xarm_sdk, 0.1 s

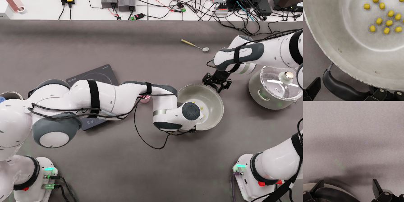R 433 -379 33, -29 21 -94, -23 -96 -14, 89. L 197 -172 39, 6 -3 -100, -20 -98 2, 89. Camera -62 -1 1036, 39 -3 -92, -2 -100 2
right.set_servo_cartesian([433.1, -379.5, 33.0, -171.3, 18.9, -10.5])
right.set_gripper_position(850)
left.set_servo_cartesian([197.0, -171.6, 39.3, 178.9, -3.8, -11.3])
left.set_gripper_position(850)

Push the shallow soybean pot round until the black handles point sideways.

right.set_servo_cartesian([405.4, -405.4, 41.0, -172.8, 19.4, -20.1])
left.set_servo_cartesian([213.8, -136.1, 46.2, 178.6, -2.3, -22.4])
